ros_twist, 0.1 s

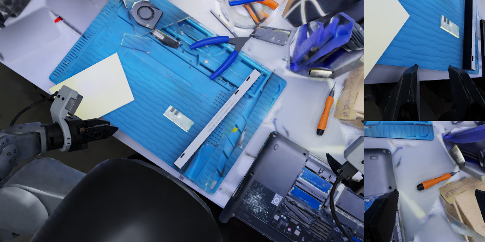R 321 -211 130, 39 57 -73, 92 -16 36, 79. L 103 189 55, 63 -51 -59, 2 -75 66, 30. Camera 104 9 752, 13 9 -99, 55 -83 0

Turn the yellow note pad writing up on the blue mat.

right_twist: {linear: {x: 0.000, y: 0.000, z: 0.000}, angular: {x: 0.00, y: 0.00, z: 0.00}}
right_gripper: {position: 0.079}
left_twist: {linear: {x: -0.051, y: 0.019, z: -0.015}, angular: {x: -0.44, y: -0.22, z: 0.54}}
left_gripper: {position: 0.030}
